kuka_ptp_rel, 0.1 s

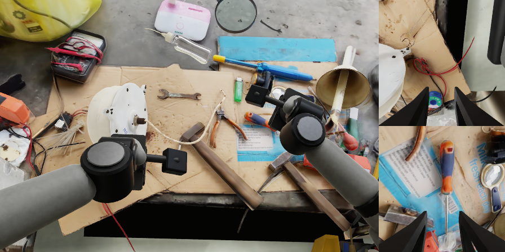R joints -26 42 -34 -116 -43 69 -78, 511 -219 123, 26 -4 -96, 85 -47 25, 35. L joints -74 58 -79 -126 5 53 -63, 359 143 195, -1 0 -100, -100 7 1, 28. Camera 165 77 844, 42 -8 -90, -6 -100 6

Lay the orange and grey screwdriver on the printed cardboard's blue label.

R: PTP_REL {A1 -0.27, A2 1.52, A3 -0.36, A4 -2.07, A5 0.30, A6 1.04, A7 -0.60}
R: GRIP(36.5)
L: GRIP(28.4)
